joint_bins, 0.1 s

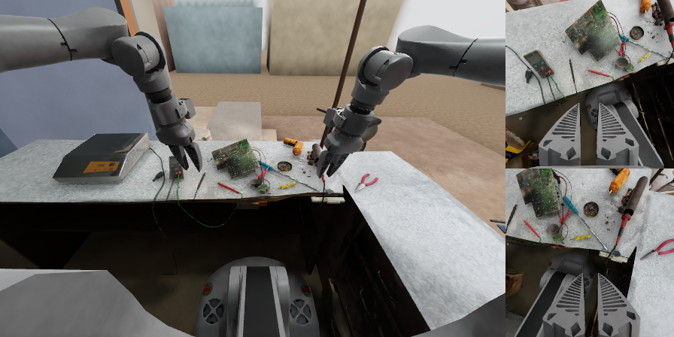R joints 14 -57 -96 -91 158 -70 -62, 277 -224 184, 15 9 -98, 27 -96 -5, 30. L joints -19 57 99 -89 -160 71 62, 279 229 207, 15 -10 -98, -26 -96 5, 41. Base. Camera -231 25 573, 81 0 -59, 0 -100 1

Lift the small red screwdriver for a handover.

128 128 128 128 128 128 128 63 128 128 128 128 128 128 128 89 130 128 128
